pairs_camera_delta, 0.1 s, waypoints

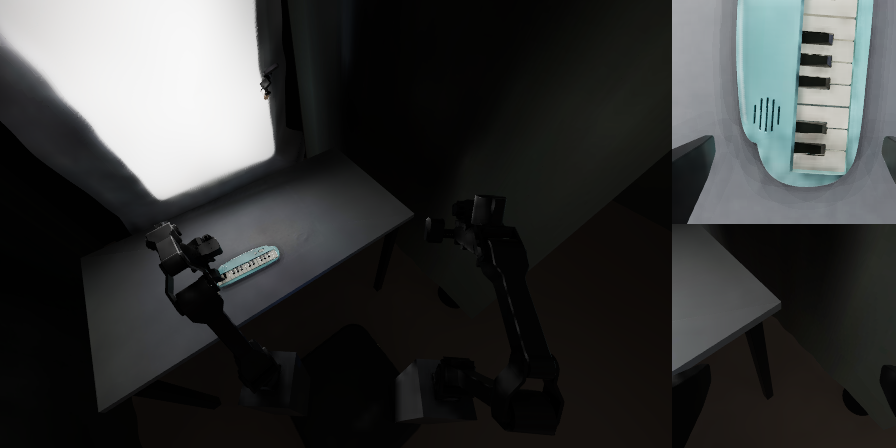R 325 6 733, 6 -21 98, 100 6 -5, 86. L -408 155 898, 27 43 86, 58 64 -50, 86. Camera 863, -1 -62 -78

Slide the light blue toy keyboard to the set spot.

R: position x=+0 y=+0 z=+0 | L: position x=-11 y=+14 z=+2 rotation rx=+0.1 ry=+2.9 rz=+1.1
